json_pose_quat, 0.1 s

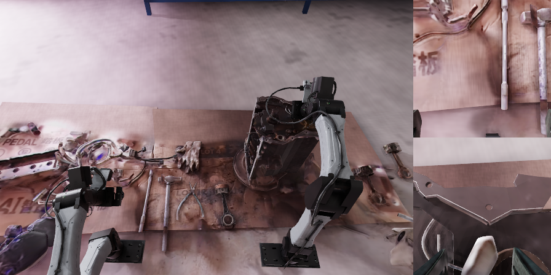R 473 -381 453, 65 -3 -76, -5 -100 0, 52. L 178 359 295, 42 0 -91, 0 -100 0, 98. Camera -131 -46 1134, 57 3 -82, 3 -100 -2
{"right": {"position": [0.473, -0.381, 0.453], "rotation": [0.009, 0.937, -0.024, 0.348], "gripper": 0.052}, "left": {"position": [0.178, 0.359, 0.295], "rotation": [0.002, 0.977, -0.001, 0.214], "gripper": 0.098}}

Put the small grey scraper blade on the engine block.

{"right": {"position": [0.465, -0.378, 0.472], "rotation": [0.008, 0.937, -0.023, 0.349]}}
